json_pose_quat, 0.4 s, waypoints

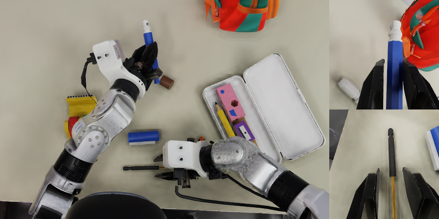R 204 -25 11, -9 82 -56, 100 10 -2, 24. L 422 10 90, 90 -30 -32, -1 -75 67, 16. Camera 60 -42 913, 28 2 -96, 6 -100 0
{"right": {"position": [0.204, -0.025, 0.011], "rotation": [0.352, -0.597, -0.651, -0.309], "gripper": 0.024}, "left": {"position": [0.422, 0.010, 0.090], "rotation": [0.304, 0.791, 0.186, 0.498], "gripper": 0.016}}

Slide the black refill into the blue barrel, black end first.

{"right": {"position": [0.206, -0.023, 0.008], "rotation": [0.342, -0.600, -0.652, -0.312], "gripper": 0.000}, "left": {"position": [0.422, 0.010, 0.091], "rotation": [0.304, 0.792, 0.185, 0.496], "gripper": 0.000}}
